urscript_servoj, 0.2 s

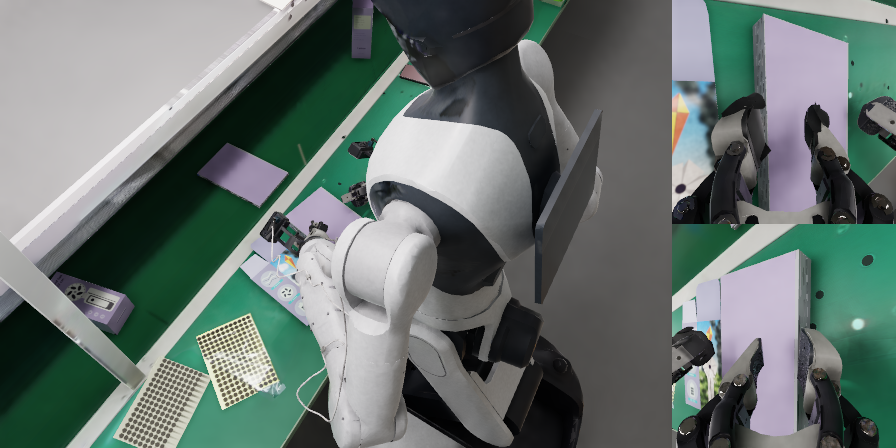R joints -129 -88 82 -128 -58 10 32, 273 -119 62, 71 32 -63, -15 -81 -57, 31. L joints 97 -63 -53 -116 38 22 -28, 298 24 62, 54 -56 -63, -15 -80 58, 32. Camera -132 579 1148, 30 -47 -83, -84 -54 0
servoj([-2.2476, -1.5319, 1.4317, -2.2392, -1.0053, 0.1732, 0.5655]) # right
rq_move(188) # right
servoj([1.7015, -1.1081, -0.9237, -2.0298, 0.6577, 0.3806, -0.4806]) # left
rq_move(188) # left

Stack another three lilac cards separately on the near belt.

servoj([-2.2476, -1.5326, 1.4314, -2.2392, -1.0059, 0.1732, 0.5645]) # right
rq_move(189) # right
servoj([1.7031, -1.1049, -0.9279, -2.0284, 0.6611, 0.3810, -0.4742]) # left
